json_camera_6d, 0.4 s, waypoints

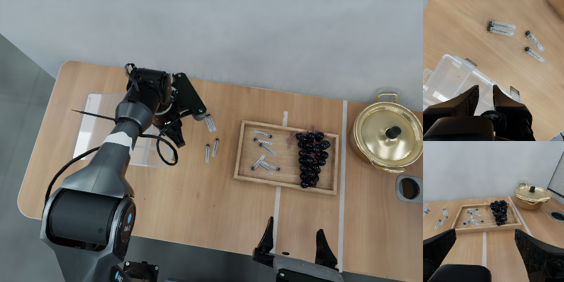R 174 183 591, 20 -76 62, 97 24 -2, 99. L -106 -39 726, 1 28 96, 50 83 -25, 25. Camera 750, 0 -27 -96
{"right": {"position": [0.174, 0.183, 0.591], "rotation": [0.136, -0.605, -0.785, 0.971, 0.238, -0.016], "gripper": 0.099}, "left": {"position": [-0.106, -0.039, 0.726], "rotation": [0.863, -0.487, 0.131, 0.505, 0.828, -0.245], "gripper": 0.025}}

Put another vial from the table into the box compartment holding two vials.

{"right": {"position": [0.174, 0.183, 0.591], "rotation": [0.136, -0.605, -0.785, 0.971, 0.238, -0.016], "gripper": 0.099}, "left": {"position": [-0.021, -0.018, 0.719], "rotation": [0.471, -0.854, 0.222, 0.882, 0.450, -0.140], "gripper": 0.025}}
